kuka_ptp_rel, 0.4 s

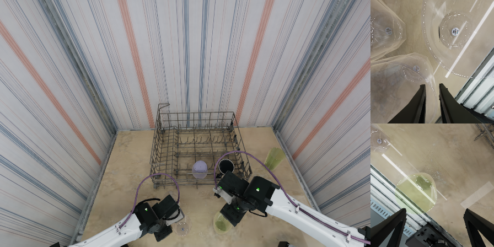R joints 50 76 68 -73 0 4, 158 -119 174, 10 13 -99, 71 -70 -2, 72. L joints -51 64 39 -55 -2 10, 128 158 79, 14 -10 -99, -86 -50 -7, 16. Camera -57 44 898, 70 2 -72, -1 -100 -3

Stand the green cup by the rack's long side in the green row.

R: PTP_REL {A1 0.11, A2 0.63, A3 -10.15, A4 10.16, A5 0.07, A6 0.15}
R: GRIP(38.5)
L: PTP_REL {A1 -0.02, A2 0.16, A3 0.21, A4 -0.32, A5 -0.03, A6 -0.19}
L: GRIP(0.0)
